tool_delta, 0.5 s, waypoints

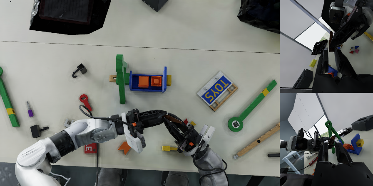R 76 704 101, -67 -25 70, 57 43 70, 15. L 65 705 105, 98 -2 22, 15 79 -60, 13. Camera 834, 0 97 24, 100 0 0

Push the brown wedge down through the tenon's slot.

R498498501501499501511 L501501500500500500487
